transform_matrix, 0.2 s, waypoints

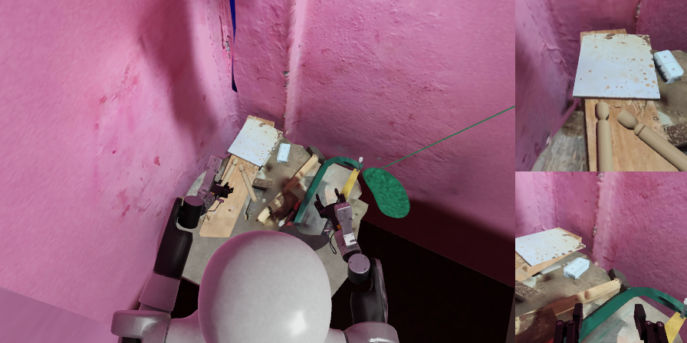R 473 -207 162, 94 27 -19, 30 -94 14, 56. L 543 143 55, 70 -26 -66, -35 -94 1, 19. Camera -32 15 1273, 46 1 -89, 6 -100 2
right matrix: 0.146 0.296 0.944 0.473 0.193 -0.944 0.266 -0.207 0.970 0.143 -0.195 0.162; gripper: 0.056
left matrix: 0.621 -0.347 0.703 0.543 -0.226 -0.938 -0.263 0.143 0.750 0.005 -0.661 0.055; gripper: 0.019

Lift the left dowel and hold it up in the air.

right matrix: 0.060 0.396 0.916 0.480 0.310 -0.880 0.360 -0.190 0.949 0.262 -0.175 0.160; gripper: 0.055
left matrix: 0.621 -0.347 0.703 0.543 -0.226 -0.938 -0.263 0.143 0.750 0.005 -0.661 0.058; gripper: 0.000
